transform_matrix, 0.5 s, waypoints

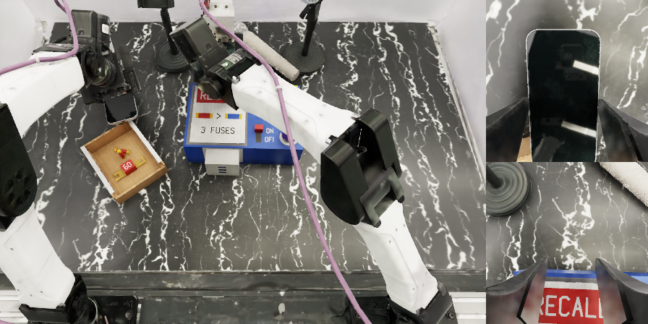R 508 54 129, 84 0 -54, -1 -100 -2, 50. L 480 300 71, 55 18 -82, 31 -95 0, 71. Camera -2 1 717, 42 0 -91, 0 -100 0
right matrix: 0.541 -0.014 0.841 0.508 -0.025 -1.000 0.000 0.054 0.841 -0.021 -0.541 0.129; gripper: 0.050
left matrix: 0.778 0.311 0.545 0.480 0.256 -0.950 0.177 0.300 0.573 0.001 -0.819 0.071; gripper: 0.071

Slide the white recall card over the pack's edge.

right matrix: 0.546 -0.022 0.838 0.506 -0.017 -1.000 -0.015 0.052 0.838 -0.006 -0.546 0.121
left matrix: 0.719 0.304 0.626 0.494 0.264 -0.951 0.159 0.297 0.643 0.051 -0.764 0.092; gripper: 0.029
